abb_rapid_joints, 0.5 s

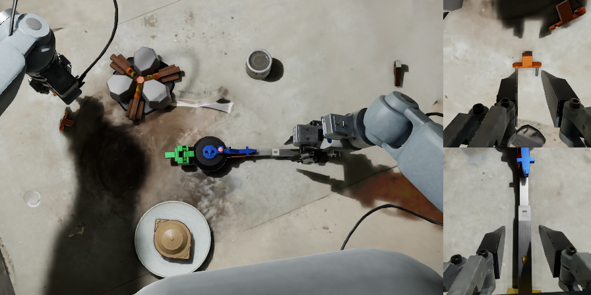R joints -57 48 -10 79 -7 -6 -51, 326 -166 50, 5 53 -85, 99 -10 0, 35. L joints 4 -54 64 -55 34 -19 52, 542 332 88, 9 10 -99, -62 78 2, 23. Camera 117 19 1204, 20 -3 -98, -14 -99 0
T_ROB_R: MoveAbsJ [-56.7,48.2,-9.9,79.3,-6.9,-5.5,-50.7], vmax, fine, tool0;
T_ROB_R: g_MoveTo 35.3;
T_ROB_L: MoveAbsJ [4.1,-53.5,64.1,-54.8,33.6,-18.9,51.6], vmax, fine, tool0;
T_ROB_L: g_MoveTo 23.0;

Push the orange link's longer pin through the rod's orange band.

T_ROB_R: g_MoveTo 34.4;
T_ROB_L: MoveAbsJ [5.6,-56.3,63.3,-46.2,32.9,-21.1,47.7], vmax, fine, tool0;
T_ROB_L: g_MoveTo 23.5;
